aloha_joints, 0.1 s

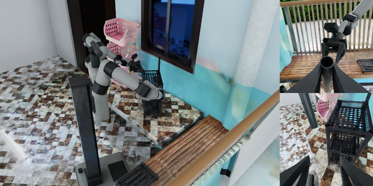R joints -66 46 -90 -93 57 -17 -38, 404 13 427, 2 92 -38, 100 -4 -5, 48. L joints -38 95 -64 -126 58 -35 -38, 366 131 536, 34 -93 -10, -94 -34 -7, 16. Camera -291 -1429 1482, 31 76 -56, 93 -38 0
[-0.671, 1.654, -1.120, -2.198, 1.010, -0.613, -0.661, 0.18, -1.151, 0.807, -1.562, -1.621, 0.998, -0.301, -0.660, 0.53]

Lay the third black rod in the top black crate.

[-0.671, 1.654, -1.120, -2.198, 1.010, -0.613, -0.661, 0.00, -1.247, 0.758, -1.484, -1.716, 0.961, -0.336, -0.752, 0.54]
